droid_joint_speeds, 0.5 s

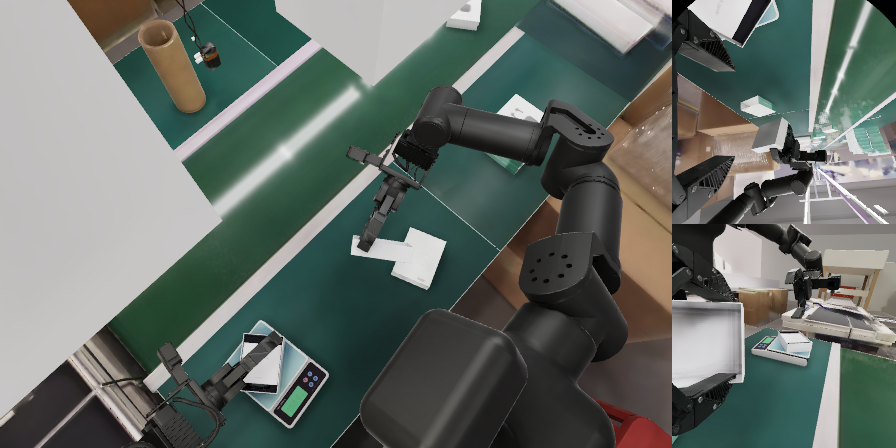R joints -38 -65 45 -94 -88 73 50, 315 -172 173, -22 91 -36, 23 -31 -92, 93. L joints -81 73 -107 -114 127 38 -22, 308 78 198, 0 -94 -34, -16 -34 93, 108. Camera 166 59 1075, 24 -25 -94, -72 -69 0

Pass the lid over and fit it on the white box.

[0.93, 0.04, -0.20, -0.41, -1.13, -1.19, -0.72, 0.17, 0.80, -0.17, 0.03, -0.28, 0.07, -1.15, -0.24, 0.00]
